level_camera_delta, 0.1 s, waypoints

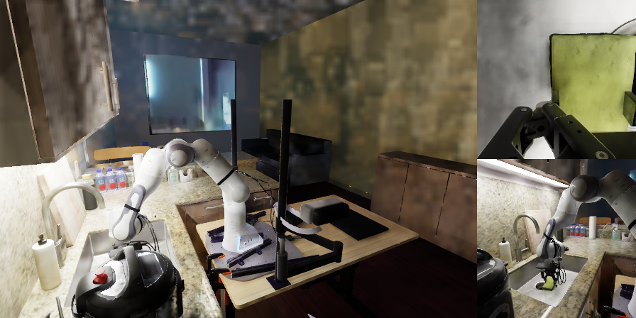R -551 828 989, 8 99 -12, -81 0 -59, 60. Camera 834, 0 24 97, 100 0 0

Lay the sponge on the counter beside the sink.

R502458500500500500460
